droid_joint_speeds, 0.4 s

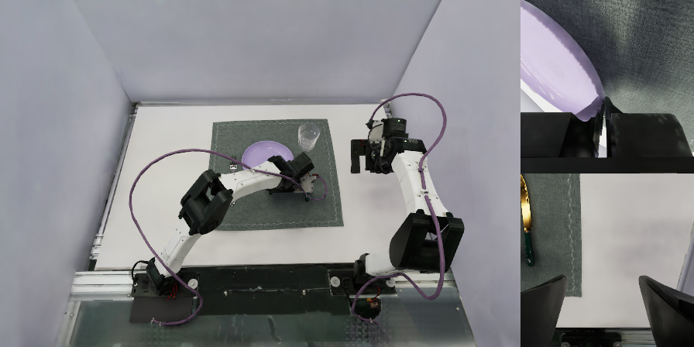R joints -8 83 71 -49 -4 -10, 329 -344 160, 49 1 -87, 2 -100 0, 91. L joints -55 130 104 -50 -22 36, 337 -23 44, 44 4 -90, -90 -2 -44, 4. Camera -161 15 957, 51 -1 -86, -1 -100 0

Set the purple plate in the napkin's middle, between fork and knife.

[0.00, 0.00, 0.00, 0.00, 0.00, 0.00, 0.01, 0.00, 0.03, -0.08, 0.11, 0.00, 0.00, 1.00]
